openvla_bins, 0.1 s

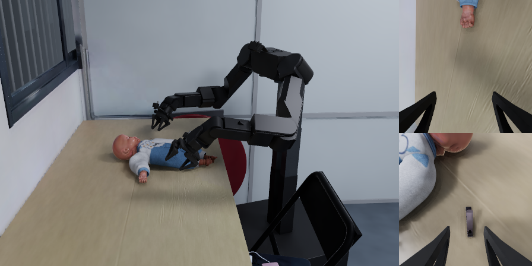R -234 -27 2160, -46 84 -30, -79 -23 57, 45. L -99 119 1583, -70 66 28, 70 54 47, 74. Camera 794, 0 -94 -34

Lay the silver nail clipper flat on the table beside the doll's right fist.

127 129 129 128 128 127 108 137 130 113 128 128 128 192
